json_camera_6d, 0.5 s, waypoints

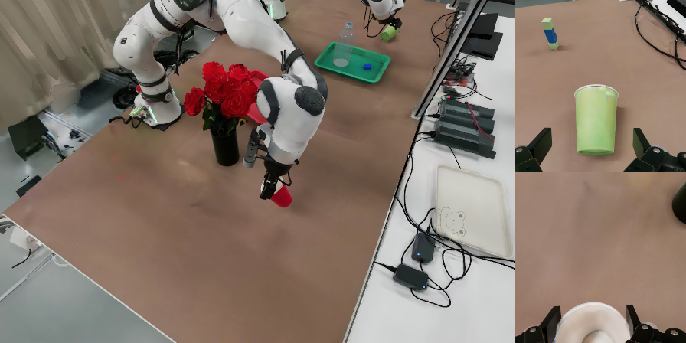R 25 47 858, -24 56 79, 18 -78 60, 72. L 716 -795 1533, 54 -4 84, 71 55 -44, 88. Camera 856, -2 -60 -80
{"right": {"position": [0.025, 0.047, 0.858], "rotation": [-0.955, -0.285, -0.087, 0.178, -0.779, 0.602], "gripper": 0.072}, "left": {"position": [0.716, -0.795, 1.533], "rotation": [0.447, -0.834, -0.323, 0.712, 0.550, -0.435], "gripper": 0.088}}

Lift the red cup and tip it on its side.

{"right": {"position": [0.135, -0.047, 0.900], "rotation": [-0.916, 0.368, -0.161, -0.392, -0.730, 0.559], "gripper": 0.070}, "left": {"position": [0.715, -0.795, 1.533], "rotation": [0.451, -0.833, -0.320, 0.712, 0.553, -0.433], "gripper": 0.087}}
